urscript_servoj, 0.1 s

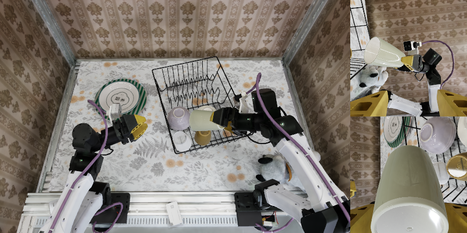R joints 18 58 57 -46 -37 39, 227 -124 256, 32 74 -60, 4 -64 -77, 65. L joints -9 36 22 20 58 -90, 200 131 302, 40 -92 5, -9 1 100, 43. Camera -164 24 992, 49 0 -87, 0 -100 0
servoj([0.3080, 1.0208, 0.9958, -0.8015, -0.6526, 0.6763]) # right
rq_move(77) # right
servoj([-0.1531, 0.6322, 0.3883, 0.3430, 1.0046, -1.5680]) # left
rq_move(136) # left

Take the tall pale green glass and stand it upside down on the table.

servoj([0.3167, 0.9460, 0.7742, -0.2910, -0.9618, 0.9273]) # right
rq_move(190) # right
servoj([-0.3589, 0.7430, 0.4259, 0.4007, 0.9006, -1.6484]) # left
rq_move(133) # left
